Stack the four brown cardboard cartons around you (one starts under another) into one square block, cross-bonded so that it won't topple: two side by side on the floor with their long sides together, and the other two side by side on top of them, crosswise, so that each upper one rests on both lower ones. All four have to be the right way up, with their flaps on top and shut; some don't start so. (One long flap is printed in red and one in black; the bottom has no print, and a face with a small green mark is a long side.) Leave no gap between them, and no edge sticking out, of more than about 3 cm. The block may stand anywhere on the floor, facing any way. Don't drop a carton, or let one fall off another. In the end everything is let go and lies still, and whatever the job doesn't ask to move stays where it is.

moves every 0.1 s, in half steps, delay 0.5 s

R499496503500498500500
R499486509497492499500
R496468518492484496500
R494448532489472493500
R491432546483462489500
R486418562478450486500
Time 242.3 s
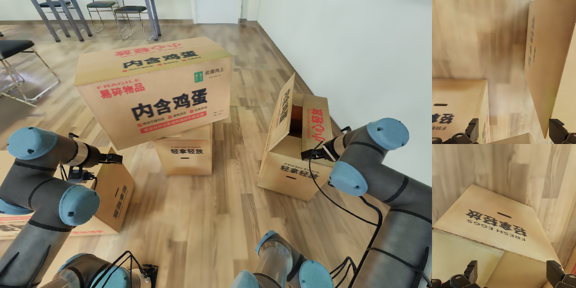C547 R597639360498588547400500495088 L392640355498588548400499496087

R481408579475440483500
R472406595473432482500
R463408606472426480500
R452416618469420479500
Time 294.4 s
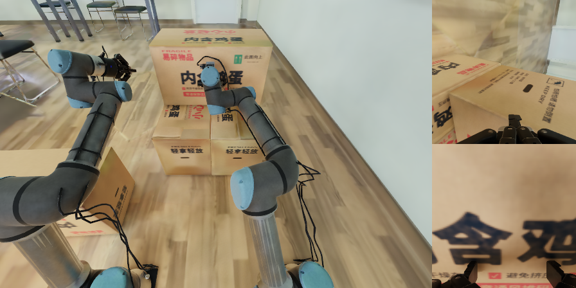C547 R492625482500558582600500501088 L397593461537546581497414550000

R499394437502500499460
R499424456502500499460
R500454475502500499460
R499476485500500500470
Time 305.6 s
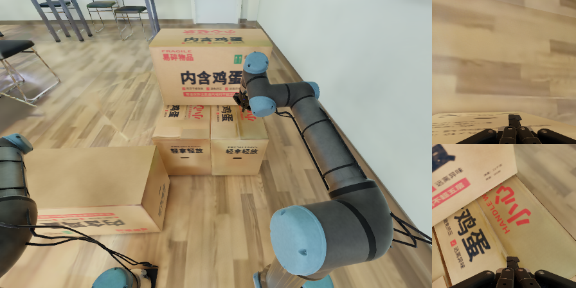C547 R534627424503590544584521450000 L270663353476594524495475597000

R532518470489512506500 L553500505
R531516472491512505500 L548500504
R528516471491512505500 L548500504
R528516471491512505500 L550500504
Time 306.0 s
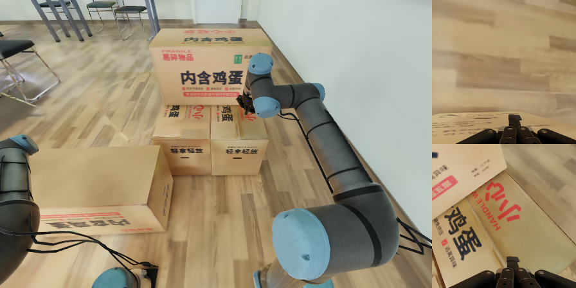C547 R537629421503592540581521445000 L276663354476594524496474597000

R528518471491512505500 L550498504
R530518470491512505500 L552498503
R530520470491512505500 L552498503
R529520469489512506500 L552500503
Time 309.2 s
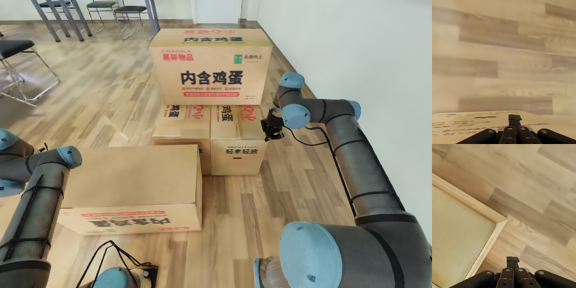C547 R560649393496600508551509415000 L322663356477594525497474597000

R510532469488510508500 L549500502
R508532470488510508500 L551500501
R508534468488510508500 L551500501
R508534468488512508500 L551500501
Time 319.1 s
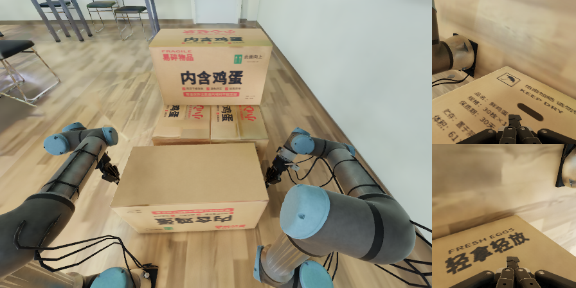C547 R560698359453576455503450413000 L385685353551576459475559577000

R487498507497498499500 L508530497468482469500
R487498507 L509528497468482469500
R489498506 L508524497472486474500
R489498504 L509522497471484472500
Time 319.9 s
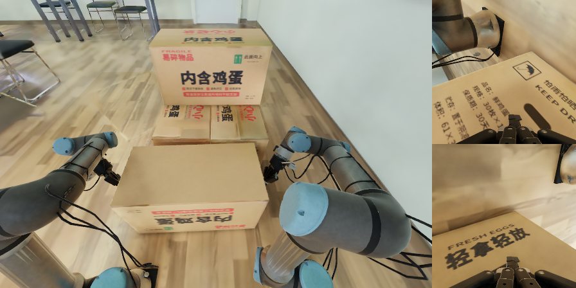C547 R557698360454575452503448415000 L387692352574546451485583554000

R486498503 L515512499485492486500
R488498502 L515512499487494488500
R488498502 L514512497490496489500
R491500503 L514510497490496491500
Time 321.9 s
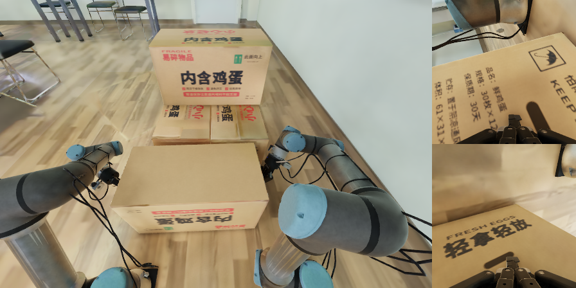C547 R551697360454574452504447415000 L393697352586518452499594534000

R494498500 L503500497
R496498499 L503500497
R496498499
R496498499
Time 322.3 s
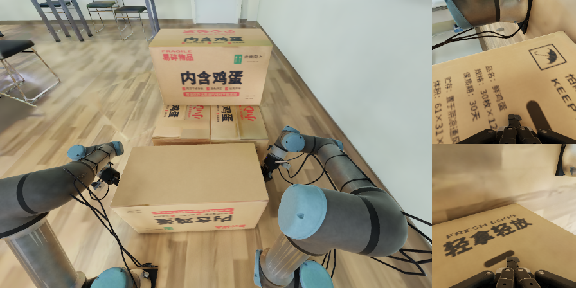C547 R551697361454575452503447415000 L394697352586518452499594534000

R496498499
R496498499
R496498499
R496492499 L502494499
R494484500 L504488499
R494470500 L504474499
R494458500 L504460499
R496450499 L506450498
R499444498 L508446497
R501448497 L510450499
R503454497 L514458497
R503468497 L512470498
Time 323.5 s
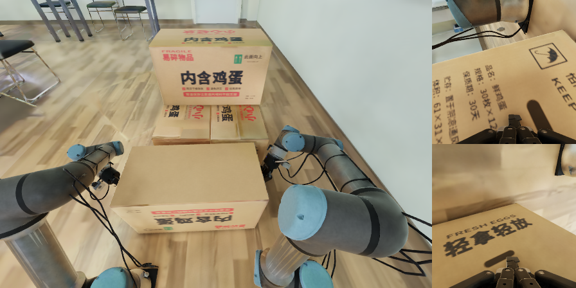C547 R550696361454575452503447415000 L395695352586518452499594534000

R501478497 L510480499
R497486499 L508488499
R496490499 L506492500
R496494499 L504496501
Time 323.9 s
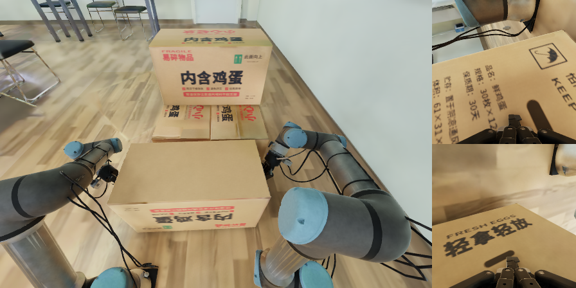C547 R551690360454575452503447415000 L395690352586518452499594534000

R496494499 L504496501
R496496499 L504498501
R496496499 L504498501
R497492499 L506494500
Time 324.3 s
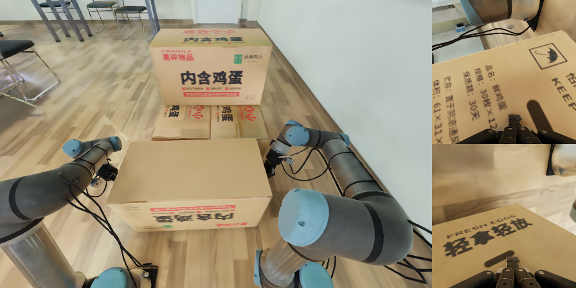C547 R552688360454575452503447415000 L396687352586518452499594534000

R499486498 L508490499
R503478497 L512480498
R507470495 L516474497
R513460493 L521464495
R518454490 L525456493
R523444486 L531446491502500499500
R526436483 L534438488
R529430479 L537432485
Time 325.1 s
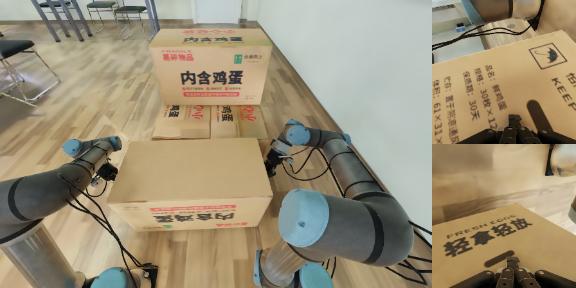C547 R552686360454575452503447415000 L397686351586518452499594534000

R531426479501502502500 L539430484
R532424476 L538428482502502499500
R532424476 L538428482
R531422474503502501500 L538426482
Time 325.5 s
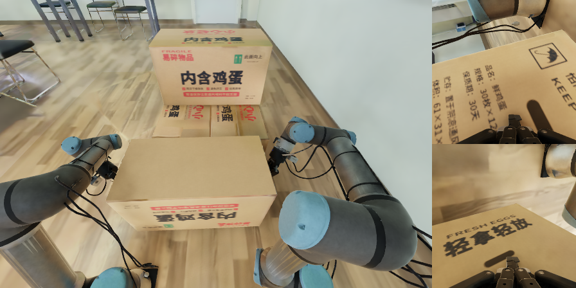C547 R555681358454575452503447415000 L399681351586519452499594534000

R531422474 L538426482503502501500
R529422475506502500500 L536426483504502501500
R529422475507502502500 L536426483
R529422475509502501500 L536424483506500500500
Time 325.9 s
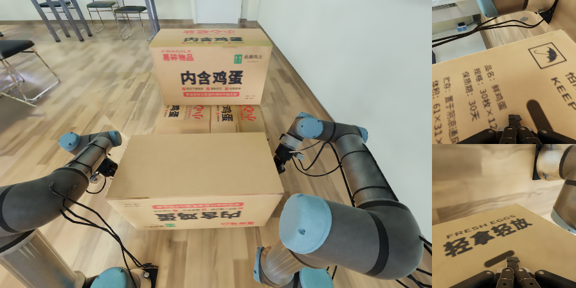C547 R559673356454575452503447415000 L404672349586519452499594535000

R529422475509502501500 L536424483508500499500
R528422477509502501500 L535424486508500499500
R528422477511502500500 L535424486511500500500
R527420480513500502500 L534424488511500500500
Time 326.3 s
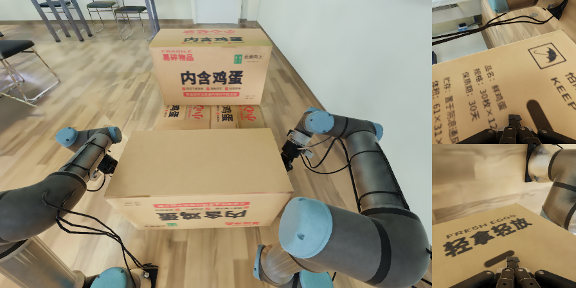C547 R563664353453575453502448414000 L408664347585520451499593536000

R527420480513500502500 L532424489513500500500
R526420483515500501500 L533422491515500499500
R524418483517502500500 L531422491516502498500
R523418488519502500500 L530422494519502500500
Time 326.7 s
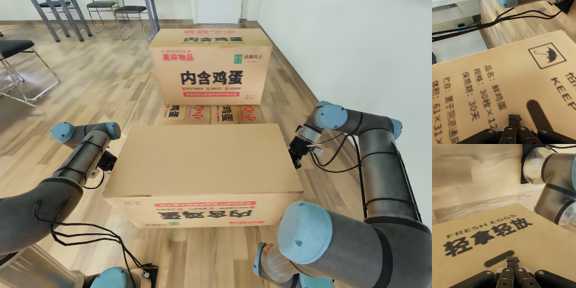C547 R567655350453577456502451413000 L412655345585521452499592539000

R523418488520502502500 L528422496521500499500
R521418493522500501500 L527422499522500501500
R520418495524500502500 L528422501523500500500
R519418500526500502500 L525422506525500500500
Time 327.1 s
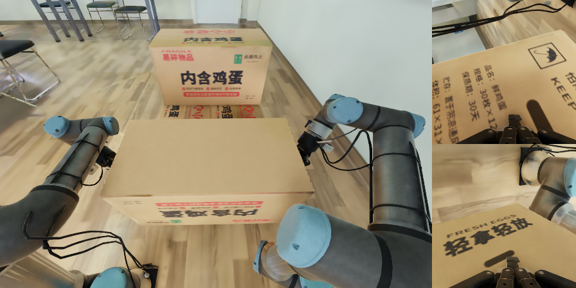C547 R571646348452579461502456410000 L415646344585524453499590544000

R518418504528500501500 L524422509527500499500
R518420509530502500500 L524424513529500498500
R515422514532502500500 L523424517529500498500
R515424518534502501500 L522426522532500500500
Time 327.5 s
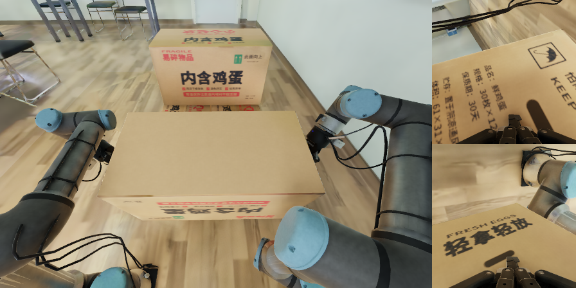C547 R574637347452582468501464407000 L419637343585528455499585552000

R512426521534500501500 L519428525534500499500
R511428526536500500500 L519432529534500499500
R509430531536500500500 L516434535535500498500
R508432535536500500500 L516438539536498500500
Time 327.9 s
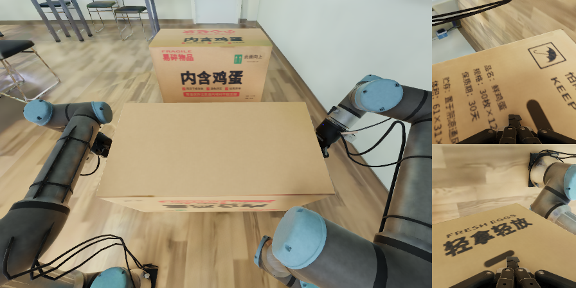C547 R577627348452585477501475403000 L421628344585533458500579561000

R506434540537500502500 L515440542538498499500
R505438545539500501500 L511444545538498499500
R504440547539500501500 L510446547538498499500
R501446546536500500500 L510452547535500498500
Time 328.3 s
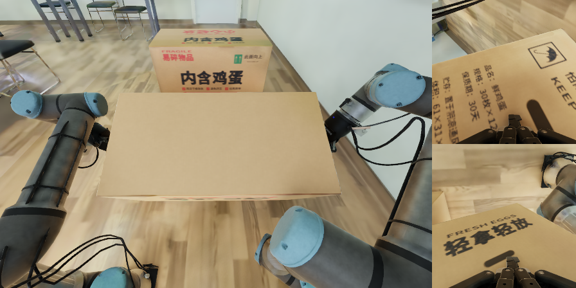C547 R579619351452587489501488401000 L423619348585538463500570571000

R501452544534500501500 L510456545534500499500
R499458540530500500500 L508462542529500498500
R497464535528498501500 L507468538525500498500
R497470529522498501500 L505476532521500499500
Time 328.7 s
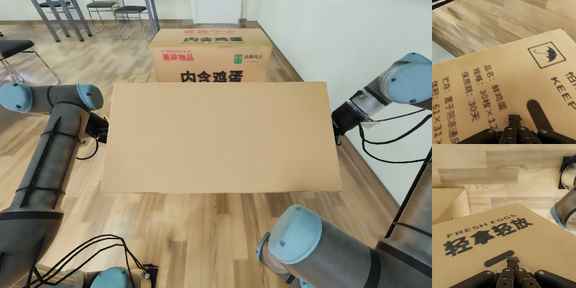C547 R581612356451587503501503400000 L425613353585543470499558581000

R495476523517498500500 L505482526516500498500
R495482515513500500500 L504488518510500499500
R494488508508500499500 L504492511506500500500
R495492504 L503496508
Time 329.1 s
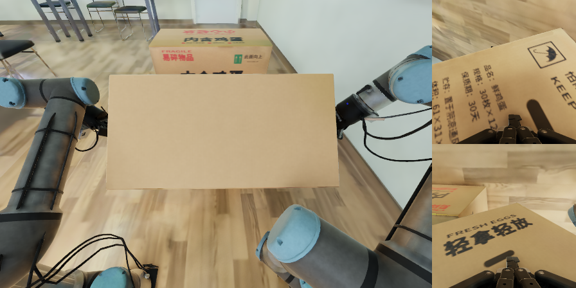C547 R581607361451586514501517401000 L425607358585547476499547588000

R494494502 L504498505
R494496500 L503500503
R494496500
R494496500
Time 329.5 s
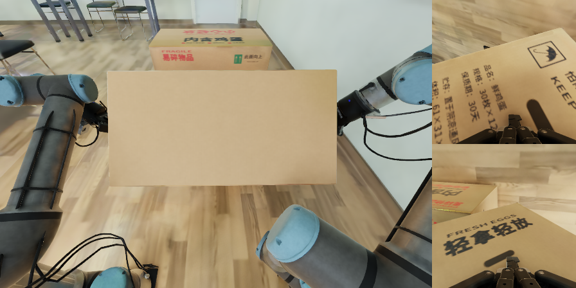C547 R581605364451585520501523403000 L426605360585548479499541591000

R493496498
R492494503503500501500 L502498506502500499500
R494492506505500502500 L503496508504500499500
R494486513509500501500 L503490516508500499500
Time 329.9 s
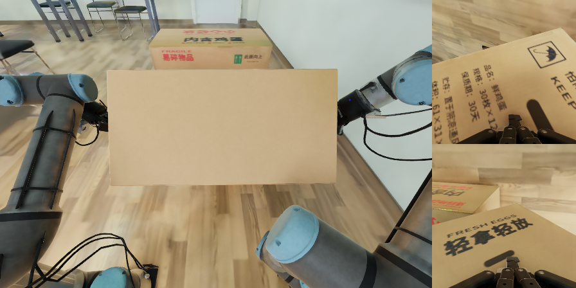C547 R582605364452585520501524403000 L426605361585548479499541591000

R494482519513500502500 L503486522512500498500
R495478527520498502500 L504482530518500498500
R495474534523498500500 L504480537523500498500
R494472538526498502500 L504478541525500498500
R493472541528500501500 L504476543527500499500
R492474539528500501500 L504478543525500500500
R493474541528500501500 L503478544527500499500
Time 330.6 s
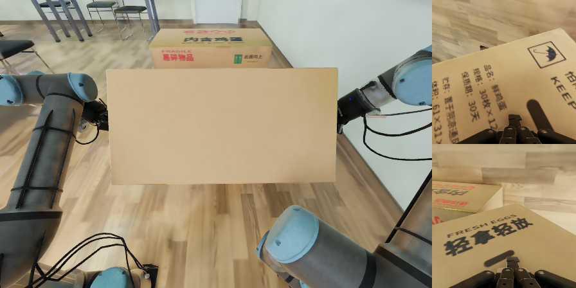C547 R582603366452584524501527404000 L426604363585549481499537593000

R493474541528500501500 L503478545527500499500
R492476539526498502500 L504480541525500498500
R493476541528498501500 L503480544527500497500
R491476541528498501500 L503480544527500497500
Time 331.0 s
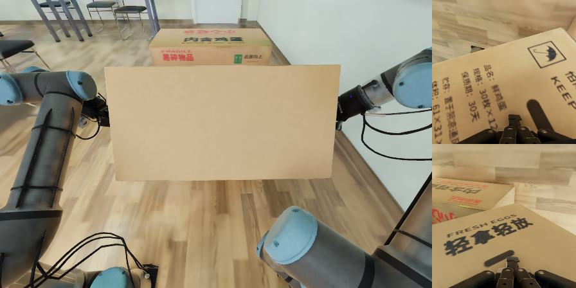C547 R582601371451581532501537407000 L426602367585550486499527596000

R490478539526500502500 L502482542525500498500
R490478539528500501500 L503482544527500499500
R489478542528500501500 L501484544527500499500
R490480537526500502500 L502486542525500500500
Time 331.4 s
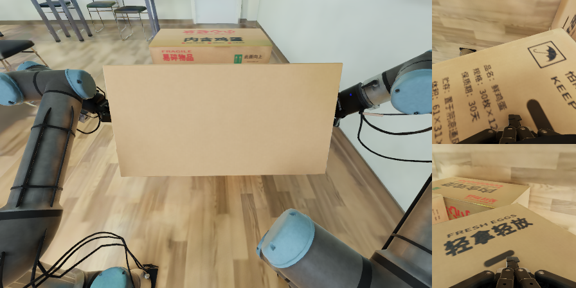C547 R582598376451577541501547412000 L426599372585551492499517599000

R488480538528498501500 L500486542525500500500
R489480540530498500500 L501488544527500499500
R488482534526498502500 L501490540525500498500
R487482536528498501500 L500490542527500497500
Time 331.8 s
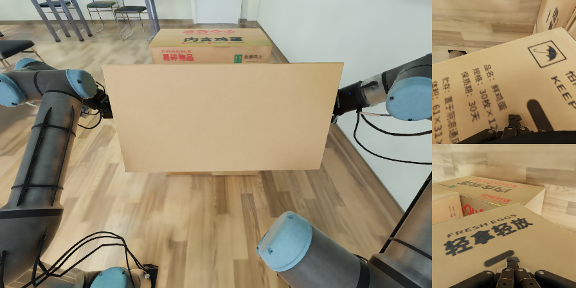C547 R582596381451572549501556417000 L426597377585552498499506600000

R486484539530498500500 L500490542527500497500
R486486532526500502500 L500492536523500498500
R487486534528500501500 L499492539525500500500
R485486537528498501500 L497494541527500499500
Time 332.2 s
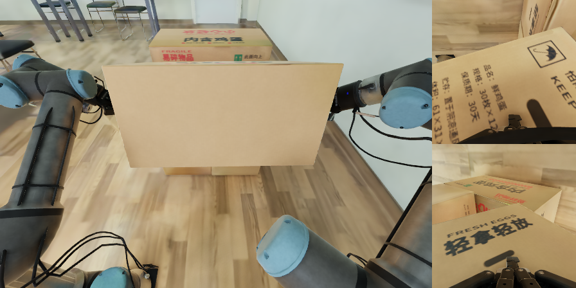C547 R581595386451567556501565424000 L426595382585552504499495600000

R486486528523498500500 L499496534523500498500
R485486531526498502500 L500496536525500498500
R484488533528498501500 L498496537525500500500
R485488535530498500500 L499496539527500499500
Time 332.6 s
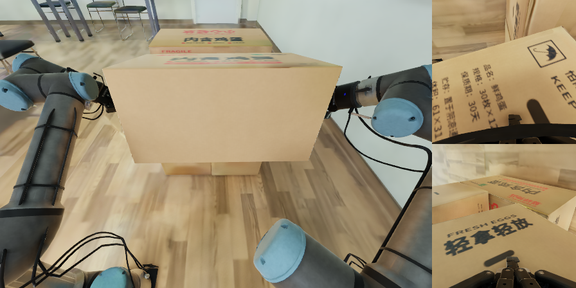C547 R581594390451560563501573431000 L425594387586551509499484599000

R483488536532498501500 L497494539529500498500
R482488534532498501500 L497496539529500498500
R482490534532498501500 L497496539529500498500
R481490532530498500500 L498498537530502500500
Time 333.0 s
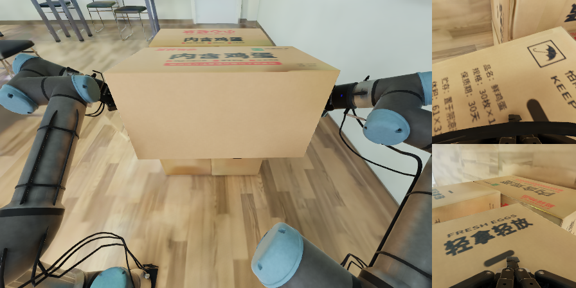C547 R581593395451553569501579439000 L425594391586550515499474597000

R483490529530498500500 L497498535528502501500
R484490520523498500500 L498500526521502499500
R483492519522498501500 L500500523521500499500
R484492516522496501500 L499500522519500500500
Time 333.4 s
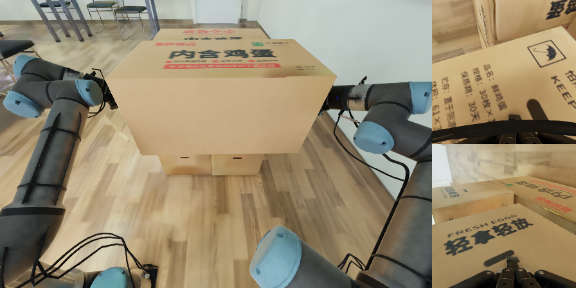C547 R580592399451544575500586450000 L424593396586547521498463593000

R484492514517496500500 L500500517516500498500
R484492514517496500500 L500498517516500498500
R484492514517498500500 L502498516516500498500
R485494512517498500500 L501498515515502499500
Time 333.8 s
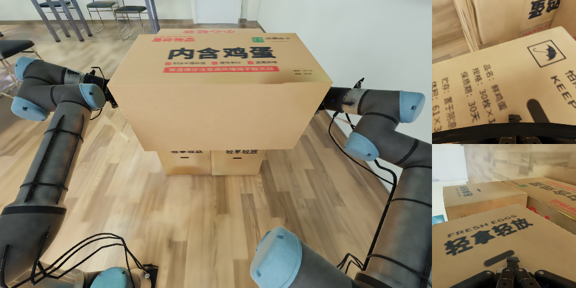C547 R580592403451536580500591459000 L424593400585545525499453588000

R485494512517498500500 L501500515515502499500
R484494510517496500500 L501500515515502499500
R484492510517496500500 L500500513515502499500
R484492508517496500500 L500500513515500499500
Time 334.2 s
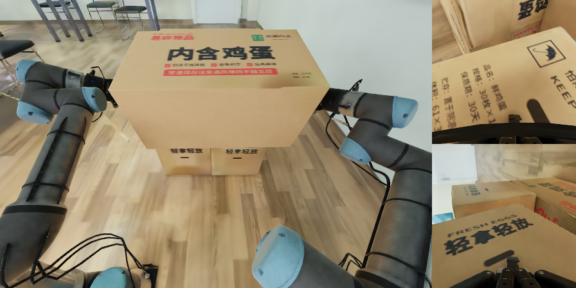C547 R579592405451530582501594465000 L423593402585543529498446584000

R486492507515496501500 L502500512513500500500
R486494507515496501500 L501502510513500500500
R485494505513496500500 L501502510511500500500
R485494505513498500500 L501502508511500500500
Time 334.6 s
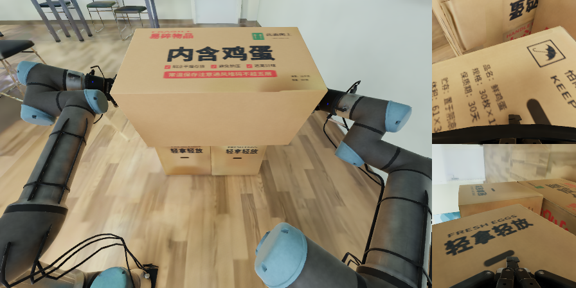C547 R579592407451526584500596471000 L423592404585542531499442581000

R484494503513498500500 L501502508510500499500
R484494503513498500500 L501502508510500499500
R484494503513496500500 L503502508510502499500
R485494501509496501500 L502500506508502499500
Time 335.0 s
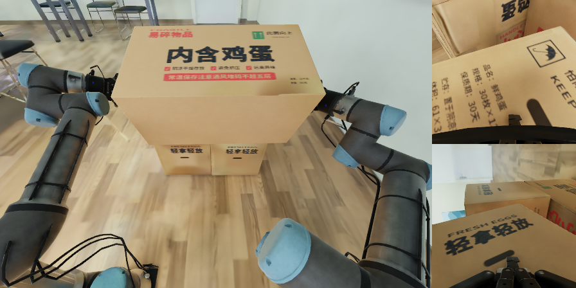C547 R579591408451520585500597477000 L423592405585540534499437577000

R485494501509496501500 L502500506508502499500
R485494501511496500500 L502500506508502499500
R486494503511496500500 L502502506508500499500
R486496503513496500500 L502502506511500500500
